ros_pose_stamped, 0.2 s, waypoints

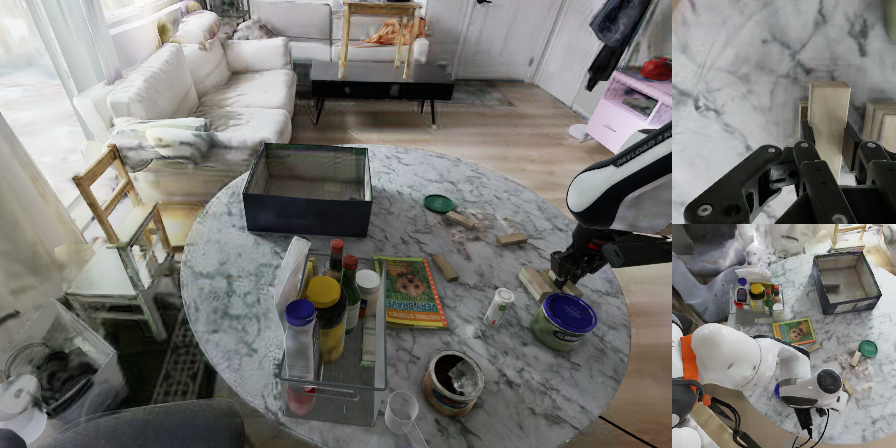R 448 -284 36, -1 1 -100, 47 88 0, 25. Camera 369 454 597, 59 -51 -63, -63 -78 5
pose: {position: {x: 0.4476, y: -0.2844, z: 0.0359}, orientation: {x: -0.245, y: -0.970, z: -0.002, w: 0.004}}
gripper: {position: 0.0250}

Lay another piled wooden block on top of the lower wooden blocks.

pose: {position: {x: 0.4619, y: -0.2971, z: 0.0286}, orientation: {x: -0.253, y: -0.967, z: 0.004, w: -0.015}}
gripper: {position: 0.0000}
